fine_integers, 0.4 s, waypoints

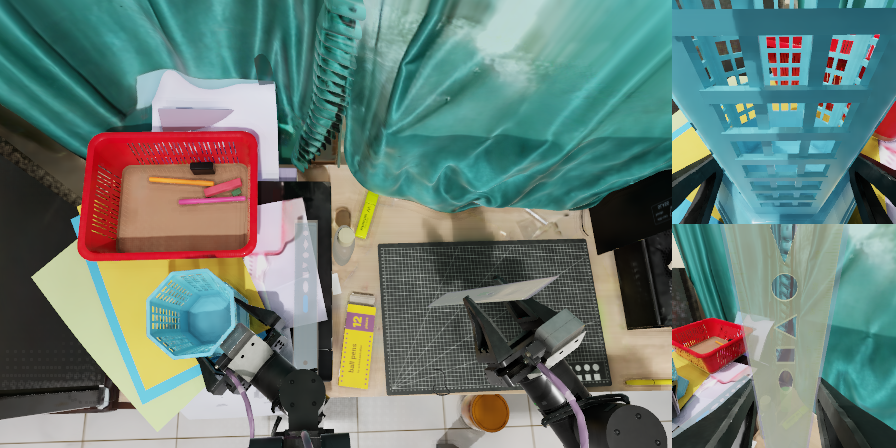R 379 8 213, 85 53 -2, 53 -85 1, 39. L 357 354 38, 64 76 -15, 77 -64 0, 86. Camera 318 216 768, 26 -5 -96, -2 -100 5
37925,839,21303,-19263,-5578,-18925,3878,35687,35446,3762,-18452,-8558,-15889,8617

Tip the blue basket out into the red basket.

37920,828,21302,-19256,-5552,-18924,2794,35716,35325,3675,-18663,-8416,-15894,7604
